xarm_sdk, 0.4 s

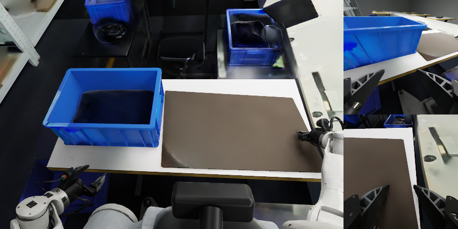R 510 -479 12, 64 9 -76, 7 -100 -5, 62. L 245 405 147, 75 -32 -57, -37 -93 4, 82. Camera -23 28 946, 56 10 -82, 7 -99 -8
right.set_servo_cartesian([509.5, -478.9, 12.1, -176.0, -40.3, 1.6])
right.set_gripper_position(639)
left.set_servo_cartesian([244.8, 405.4, 146.9, 176.2, -54.9, -18.3])
left.set_gripper_position(850)

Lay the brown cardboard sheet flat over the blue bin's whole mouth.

right.set_servo_cartesian([499.4, -461.5, 11.2, -169.3, -39.4, -3.1])
right.set_gripper_position(635)
